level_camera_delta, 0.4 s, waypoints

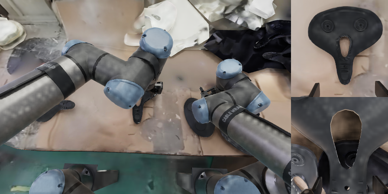R 373 694 279, 32 94 -9, -20 16 97, 80. L -38 538 282, -18 98 8, 98 18 -2, 86. Camera 753, -3 89 45, 100 3 0

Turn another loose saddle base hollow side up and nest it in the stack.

R500500501501500500460 L500500500500500500499
